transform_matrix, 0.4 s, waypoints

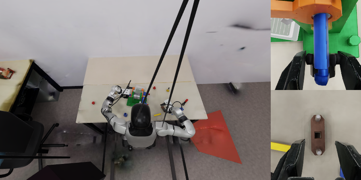R 219 -235 69, 45 23 -86, 47 -88 1, 39. L 330 114 101, 3 -56 -83, -97 19 -16, 39. Camera -179 24 1119, 49 2 -87, 1 -100 -1
right matrix: 0.759 0.473 0.448 0.219 0.411 -0.881 0.234 -0.235 0.505 0.007 -0.863 0.069; gripper: 0.039
left matrix: -0.248 -0.968 0.030 0.330 -0.804 0.188 -0.564 0.114 0.541 -0.164 -0.825 0.101; gripper: 0.039

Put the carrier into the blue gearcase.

right matrix: 0.766 0.469 0.441 0.231 0.406 -0.883 0.233 -0.230 0.499 0.000 -0.867 0.058; gripper: 0.038
left matrix: -0.246 -0.969 0.030 0.330 -0.804 0.187 -0.564 0.114 0.541 -0.163 -0.825 0.100; gripper: 0.000
